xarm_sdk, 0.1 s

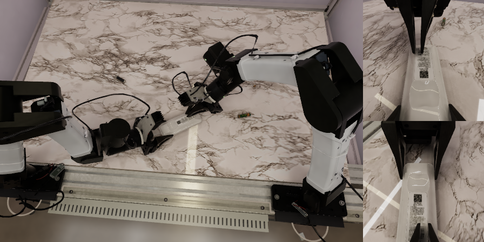R 231 -54 37, -37 65 -66, 86 52 3, 9. L 180 16 12, 48 -80 -37, -86 -51 0, 51. Camera -104 -57 716, 41 4 -91, 8 -100 0
right.set_servo_cartesian([230.7, -54.2, 36.8, 177.8, -48.4, 122.8])
right.set_gripper_position(77)
left.set_servo_cartesian([179.8, 16.1, 11.9, -179.8, -68.4, -59.5])
left.set_gripper_position(460)

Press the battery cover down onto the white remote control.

right.set_servo_cartesian([227.3, -64.4, 49.0, 181.1, -46.9, 120.3])
left.set_servo_cartesian([175.8, 13.2, 12.9, -180.9, -68.3, -59.6])
left.set_gripper_position(92)
